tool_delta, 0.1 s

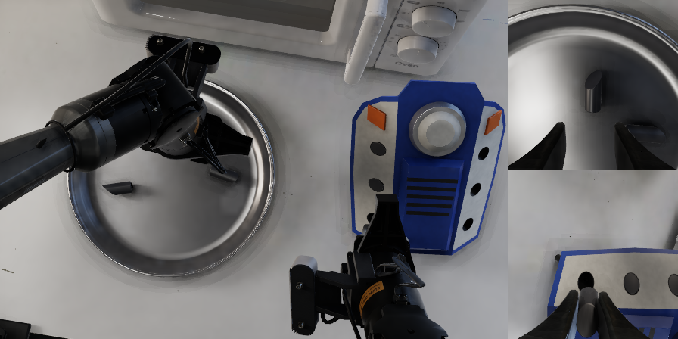R 129 794 101, 4 83 56, 1 -56 83, 13. L -80 836 226, 3 99 10, 97 0 -25, 33. Camera 893, 0 98 22, 100 0 0

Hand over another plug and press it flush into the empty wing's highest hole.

R499499509500500499495 L501502507500502501501
